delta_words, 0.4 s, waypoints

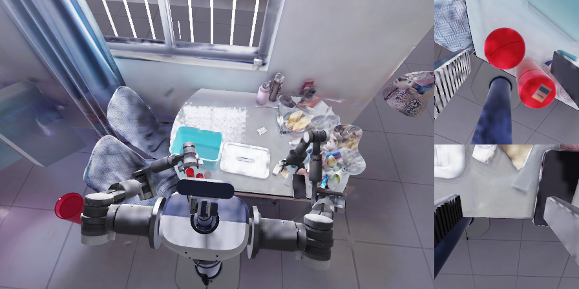R 437 1272 604, -2 100 -5, 100 2 -9, 75. L -128 1296 618, -5 99 11, 92 0 39, 74. Camera 1428, 2 85 52, 100 -2 0

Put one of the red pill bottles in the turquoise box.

R right 1 near 2 L left 2 down 43 away 5 tipaway 5 tipleft 2
